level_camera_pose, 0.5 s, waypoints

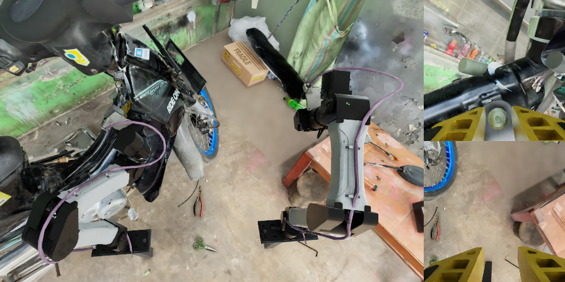R 287 604 434, -2 88 48, 100 -3 8, 27. L -304 599 506, -38 -13 91, 80 -54 25, 22. Camera 908, -2 85 52, 100 2 0
R572651359498588548600497508027 L424650377462487591580446525022

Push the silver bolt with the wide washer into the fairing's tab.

R572651359498588548600498508028 L424650376462487592580446526022
